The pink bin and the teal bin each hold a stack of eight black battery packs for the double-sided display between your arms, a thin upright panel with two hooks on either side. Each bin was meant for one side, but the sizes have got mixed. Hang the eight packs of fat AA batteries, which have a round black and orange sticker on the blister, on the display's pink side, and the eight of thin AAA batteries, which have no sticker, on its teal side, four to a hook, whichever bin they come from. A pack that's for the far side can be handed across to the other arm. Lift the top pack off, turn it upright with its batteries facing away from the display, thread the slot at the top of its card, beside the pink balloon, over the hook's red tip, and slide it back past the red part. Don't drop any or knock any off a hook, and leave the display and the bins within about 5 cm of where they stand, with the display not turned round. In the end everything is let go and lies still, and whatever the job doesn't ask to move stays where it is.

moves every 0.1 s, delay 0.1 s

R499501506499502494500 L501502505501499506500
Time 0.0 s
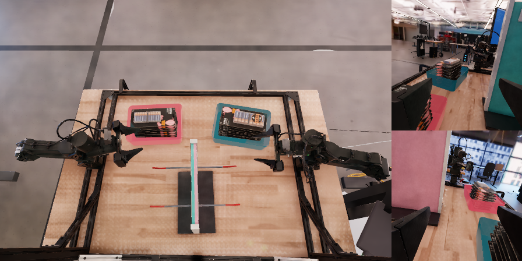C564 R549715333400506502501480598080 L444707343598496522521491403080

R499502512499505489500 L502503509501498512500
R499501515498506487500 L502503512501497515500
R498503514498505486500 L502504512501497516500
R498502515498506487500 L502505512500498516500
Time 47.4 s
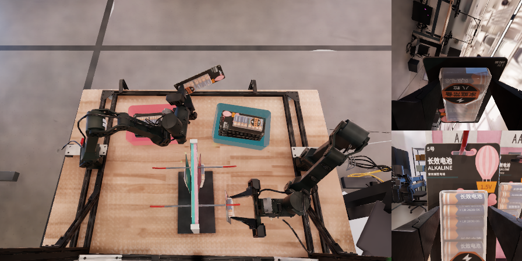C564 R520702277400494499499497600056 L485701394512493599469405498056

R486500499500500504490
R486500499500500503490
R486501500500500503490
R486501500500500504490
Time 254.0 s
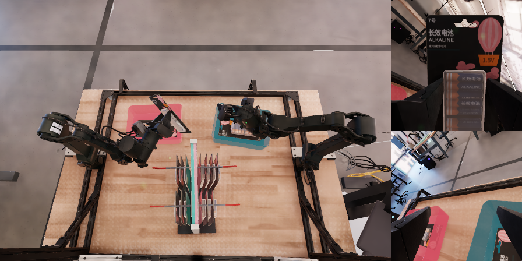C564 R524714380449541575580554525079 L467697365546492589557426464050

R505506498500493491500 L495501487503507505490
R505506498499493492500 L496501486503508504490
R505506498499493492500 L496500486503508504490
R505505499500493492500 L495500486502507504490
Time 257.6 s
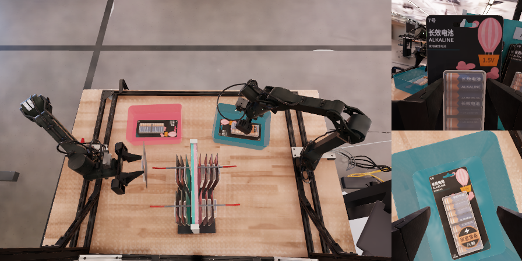C564 R544734375466593516541499591079 L450699315599493512511486402050

R503503499499495497500 L500501492504503501490
R503504499499495496500 L500501491504503502490
R503503500499495497500 L500501492505503502490
R503503500499496497500 L500500492504503501490
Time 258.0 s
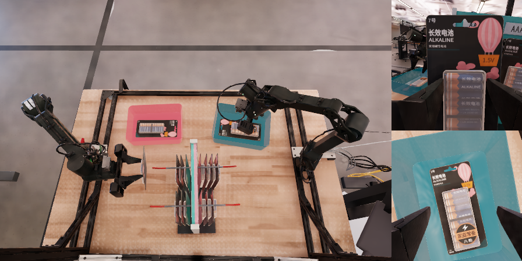C564 R545735374469594513535499594079 L450699312599493508508491401050

R502502500499497498500 L499500494503502501490
R501502499499498498500 L500499495502502501490
R502501500500497498500 L501500496503501501490
R502502500500497498500 L502500496503501502490
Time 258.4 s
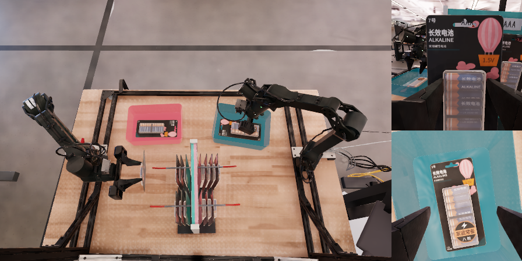C564 R546736374471595510531499595079 L450700309600495504504497400050

R501502500499497498500 L502500495503501502490
R501502500499498498500 L501501495503501502490
R502501499499498499500 L501500496
R502501499500497499500 L503500498
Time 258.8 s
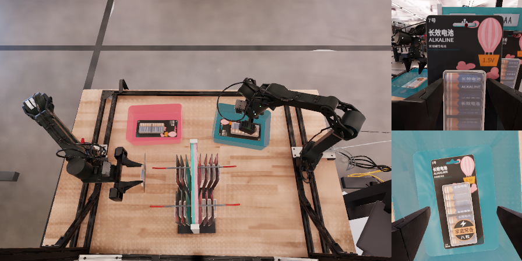C564 R546737374473596508527500596079 L451700307600498502502501400050

R502502499500496498500 L504500499
R502503500499496497500 L505499500
R502502500499497498500 L504499500
R502501500499497498500 L504499500
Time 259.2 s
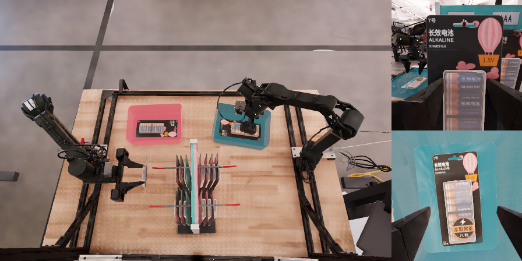C564 R547737374476597506523500597079 L452700307600498503503502400050

R502502500499497498500 L503500499
L502499500
hold
hold
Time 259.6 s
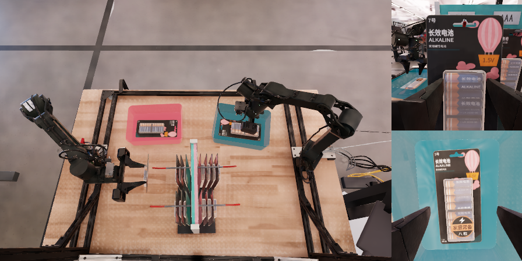C564 R548738374477597504519501598079 L453700307600498503503502400050

hold
R499505499 L503499500501500500490
R497511499 L505498500
R496515500500499500500 L506499500
R496515500501499500500 L505499500
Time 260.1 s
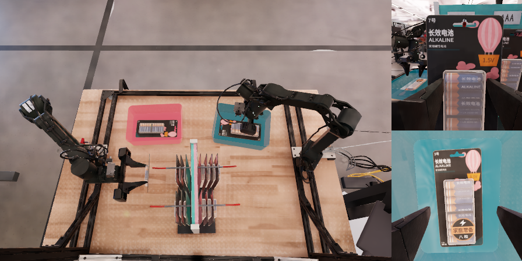C564 R547741374477597504519501598079 L454700307600498503503502400050

R496514499501498499500 L505499500
R496514500 L506500500
R496514500 L506501500
R496515500500499500500 L506501500
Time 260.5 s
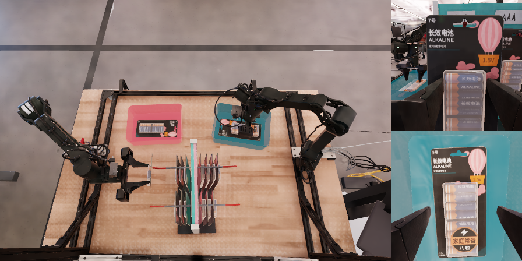C564 R545746374478597504518500598079 L457700307600498503503503400050

R497515500 L505502499
R497514500501498500500 L505502500
R497513500 L506502500
R497513500 L506501500
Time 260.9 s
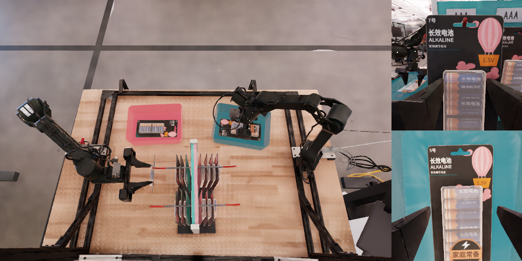C564 R544751374477597504517499599079 L459700307600498503503503400050

R498510500 L506502500
R499507500 L507503500
R499504501 L510502500500500497490
R500504500 L512501500501500495490
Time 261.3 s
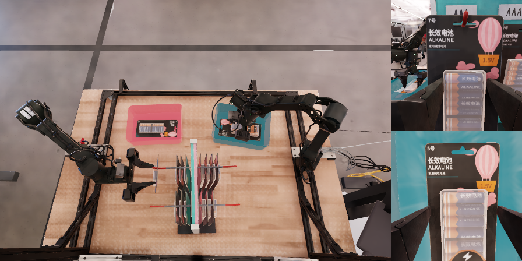C564 R543755374477597505515499599079 L461701307600498503503503400050

R500502500500501500460 L513500500501500494490
R500501500500500500460 L513502500500500494490
R500500500500500500460 L514502500500500494490
R501501500500500499460 L513502501500500494490
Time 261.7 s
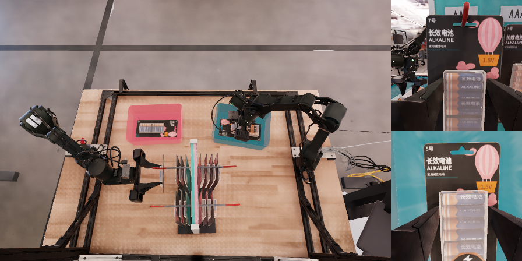C564 R543756374477597505516499599056 L466701307600491503503503400050

R501501500500500499460 L508501500500500496490
R500500500500500500460 L507500500500500496490
L509501500501500496490
L509500500501500496490
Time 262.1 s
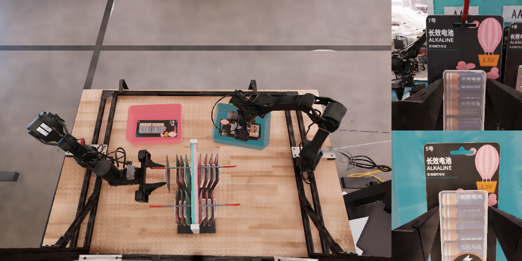C564 R543756374477597505516499599056 L471702307599483503503502400050

R501499500 L508500500
L508500500
R500498500 L507500500
R500495500 L504500500
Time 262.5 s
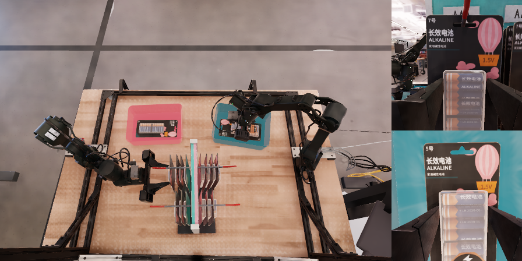C564 R543756374478597505516499599056 L474702307598480503503503400050

R499493501
R499492501
R499495501
R499495501
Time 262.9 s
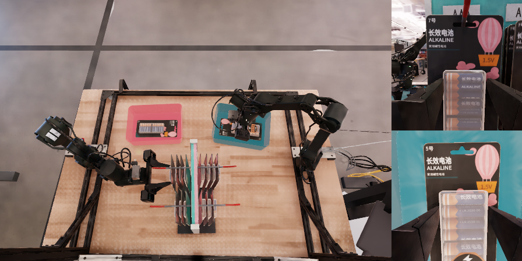C564 R543754374478597504516499599056 L475702307598480503504503400050

R499494501
R499493501
R499494501
R499493501
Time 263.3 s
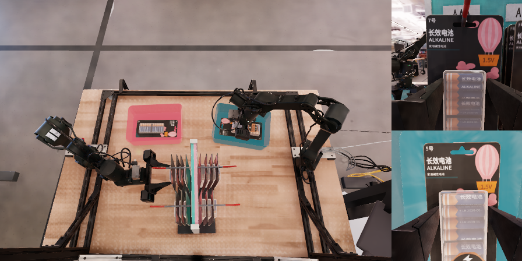C564 R543753374478598504516499599056 L475702307598480503503503400050

R499495501
R499495501
R499494501
R499493501
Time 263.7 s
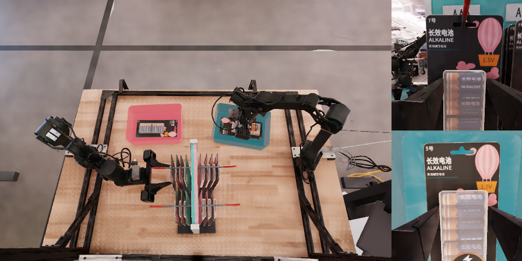C564 R543751374478597504516499599056 L475702307598480503503503400050

R499494501
R499493501
R499495501
R499497500
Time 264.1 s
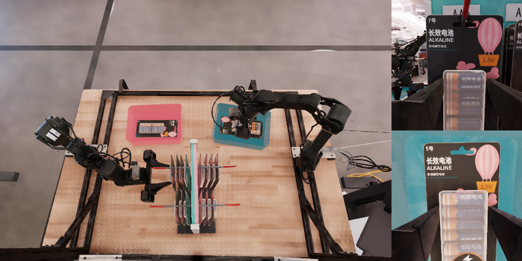C564 R543749374478597504516499599056 L475702307598480503503503400050

hold
hold
R499498501
R499498501
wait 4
R500494500 L500500500499500500530
R500488500 L500501500500500501530
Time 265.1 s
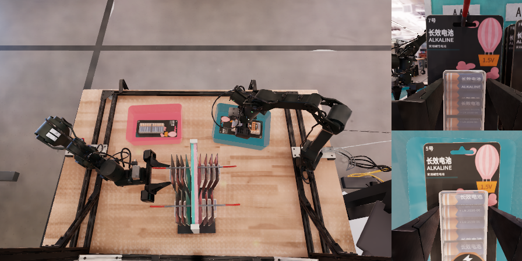C564 R543748374478597505516499599056 L475702307598481503503503400051

R500487500 L500500500500500500526
R500488500 L497501500500500500507
R500488500 L494500500
R500486500 L490501500
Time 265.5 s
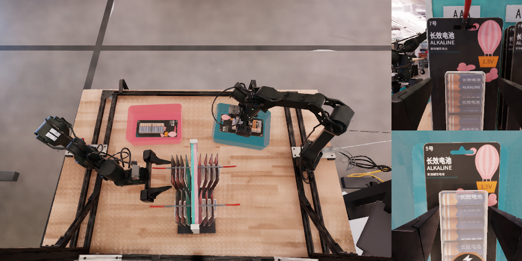C564 R543743374478597505516499599056 L474702307598480502503502400079

R500485500 L487500500
R500488499 L488501500
R500490495501500501490 L490501502501500501500
R499491492502500503490 L490502503501500503500
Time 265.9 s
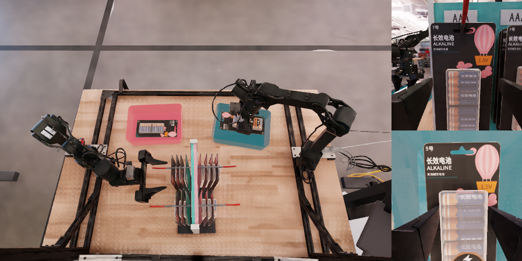C564 R543738374477597505516498599056 L470702307598481502503502400079

R500491489502500503490 L492504505501500504500
R500492488502500503490 L494505507502500505500
R500493488502499503490 L495505509502500506500
R500493488502499503490 L495506509502501506500
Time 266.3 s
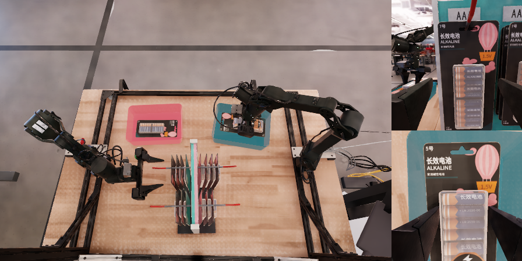C564 R542735370474596508516496599056 L467703309599485503503505400079

R500493487502500503490 L496506509502500505500
R500494487502500503490 L496505509501500504500
R500495487502499503490 L496506509501500505500
R500495487502499504490 L496506510501499505500
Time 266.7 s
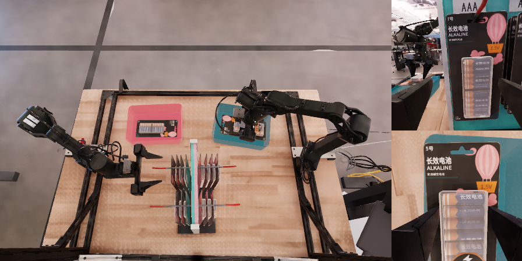C564 R542732364469595511515494599056 L465705313600492502503508400079

R500495487502500504490 L497507509502499505500
R500495487502500504490 L497506509501499505500
R500495486502499504490 L497506509501499505500
R500495486502499504490 L497506509501499505500
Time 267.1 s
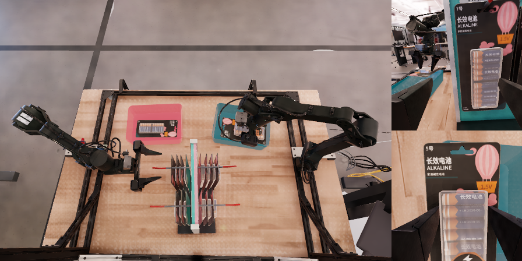C564 R542729359464592513514491599056 L464707317600499503503510401079

R500495487502499504490 L497506509501500505500
R500496487502499504490 L498506510501499505500
R500496487502499505490 L498506509501499505500
R500496486502499505490 L497506509501499505500
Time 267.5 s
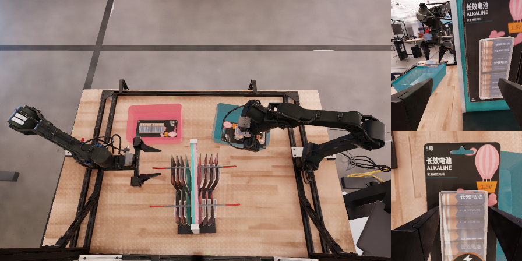C564 R542727354458590516513489598056 L463710321600506504504512401079

R500495486502499505490 L497505510501499505500
R500495487502498505490 L498505509501499505500
R500495487502498506490 L498505509501499505500
R499496486501498506490 L498506510501499505500
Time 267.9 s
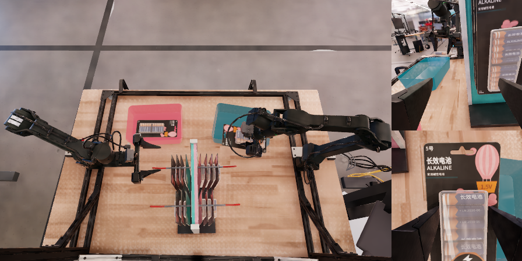C564 R542725349452586518512487598056 L463712325599513506505514401079

R499496486501499505490 L497506509500499505500
R500496486501499505490 L497504509500499505500
R500495486502498506490 L497505509500499506500
R500496487501498506490 L498505509501499506500
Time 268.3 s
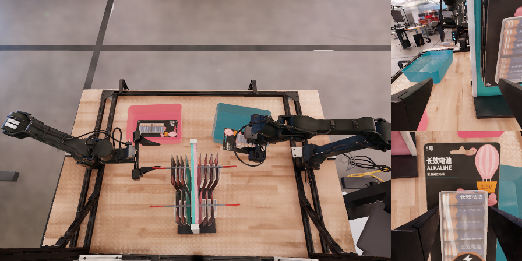C564 R541723343445581518511485598056 L461714329598520508505515401079

R500495487501498506490 L498505509501499506500
R499495486501498506490 L498505510500499506500
R500496486501498506490 L497505510500498506500
R500496486501498506490 L497505509500498506500
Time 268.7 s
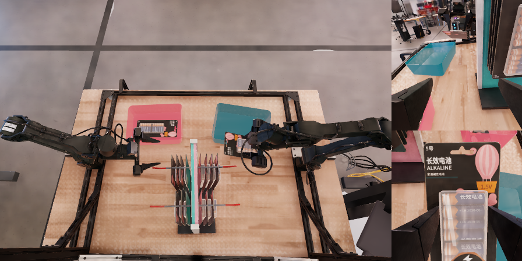C564 R541722338439577518509484598056 L461716332596527510505516401079

R500496486501498506490 L497505509501499506500
R500496486500498506490 L497505510501499506500
R500495487500498507490 L497505509500499506500
R500495487500498507490 L497506510500499507500
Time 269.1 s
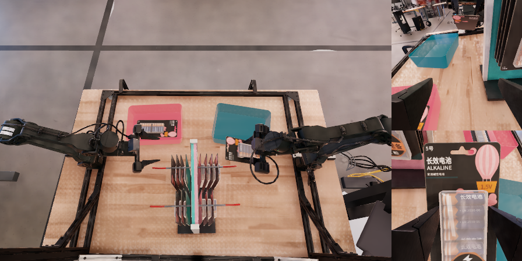C564 R541720332431570517508484598056 L460718336593536512506518402079

R500496486500498506490 L497505509500499507500
R499495486500498506490 L497506509500499507500
R499495486500498507490 L497506509499499507500
R500495486500497507490 L497506509499499507500
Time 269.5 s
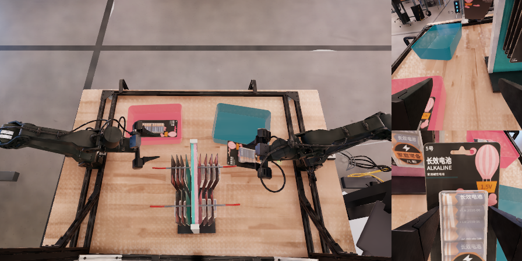C564 R540718327425564515507484598056 L459720340589543514506518402079

R500495487500497506490 L497505509500499507500
R500495487500498506490 L497505510500498507500
R500496487500498506490 L497505509499499507500
R500496486500498507490 L496506509499499507500
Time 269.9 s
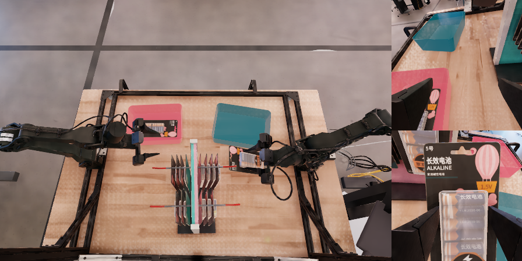C564 R540716321418556512504484599056 L457722344584552515507518402079

R500496486499498507490 L496506509499499507500
R500495486499498506490 L497506509500499507500
R500495487499498506490 L497505509499499507500
R501495486500498506490 L496506509499499507500
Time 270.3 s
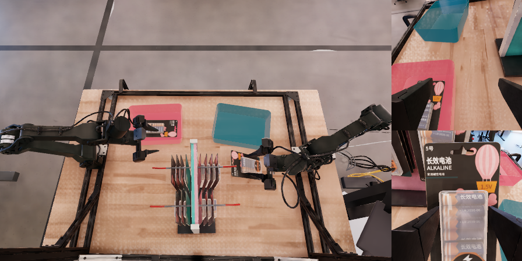C564 R540714316414549510503485599056 L456724348579559516507518402079

R501496486499498506490 L496506509499499507500
R500495487499498506490 L496506509499499507500
R500495486499498506490 L497505509498499507500
R500495486499498506490 L497505509499500507500
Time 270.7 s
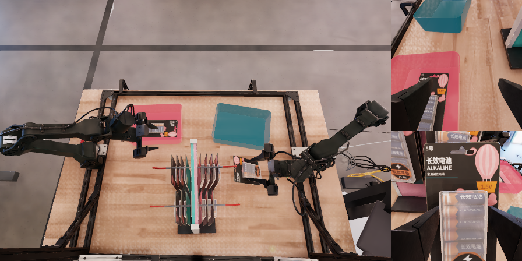C564 R540712310409541507501485599056 L455727352572568516506517402079

R500496487499498506490 L497505509499500507500
R500496487499498506490 L496505509498499507500
R501495487499499505490 L496505509498499507500
R501495486499499505490 L496505509498500507500
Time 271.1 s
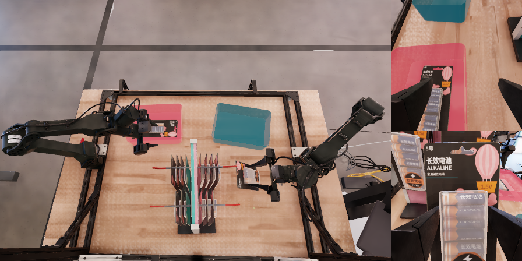C564 R540710305406534504499487599056 L454729355566574516505516401079

R500495486499499505490 L496505509499500507500
R500495486498499506490 L497505509498500507500
R500496487499499505490 L497505509498500507500
R500495486499499505490 L496505509498499507500
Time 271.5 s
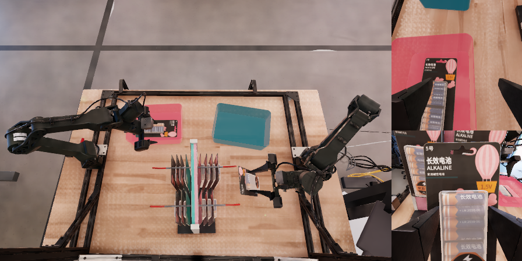C564 R540708299403526501498489599056 L452731360557581514504514401079

R501495486499499505490 L496505508498499506500
R501495486498499505490 L496504508498500506500
R500496487498499505490 L496504509498500506500
R500496487498499504490 L496505509498500507500
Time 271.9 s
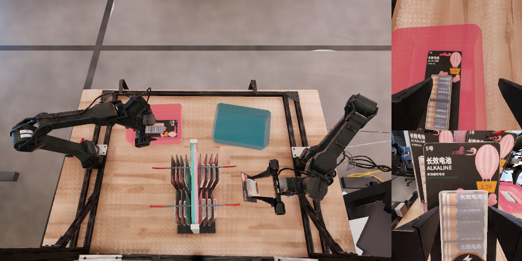C564 R540706293402519500498490599056 L451733363550586512504512401079

R500495487498500504490 L497505509497500506500
R500495486499500505490 L496505509497500506500
R500495486498500505490 L496505508498500506500
R500496487498499504490 L497504508498500506500
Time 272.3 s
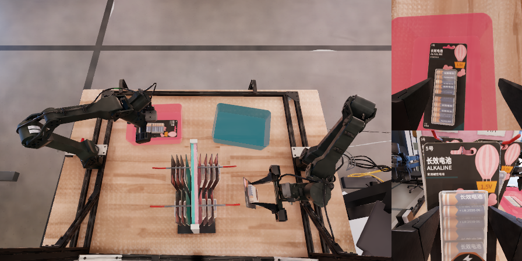C564 R540704288401512499498492600056 L450735367542590510503509400079

R500497488498500503490 L497504508498500505500
R500496490499500503490 L497503507498500505500
R499496491499500503490 L497503506498500505500
R499498494 L498501503499501503500
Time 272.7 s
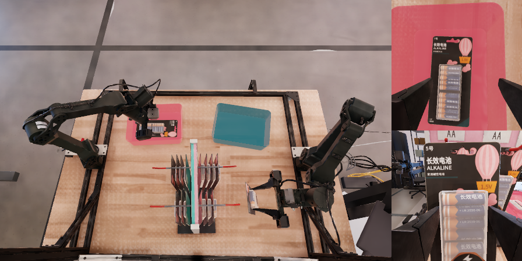C564 R540702283400508498498494600056 L449736370536593507503507400079

R499498495499500502490 L498502503499500502500
R499498494499501502490 L498503503499500502500
R499497493498501502490 L498503504498500503500
R499497494498500502490 L498502504498500503500
